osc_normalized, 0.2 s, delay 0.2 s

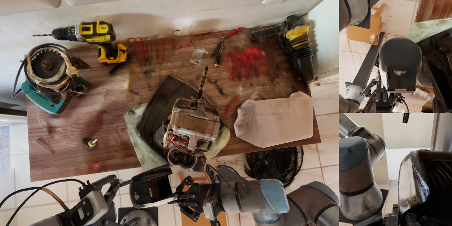R 169 168 153, -18 86 -49, 98 17 -6, 7. L 217 262 279, 9 -67 -74, 97 22 -8, 87. Camera 389 170 745, 10 -1 -99, -3 -100 0

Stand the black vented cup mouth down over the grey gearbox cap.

[0.000, 0.000, 0.000, 0.000, 0.000, 0.000, 1.00, 0.008, -0.089, -0.107, 0.000, 0.000, 0.000, -0.99]
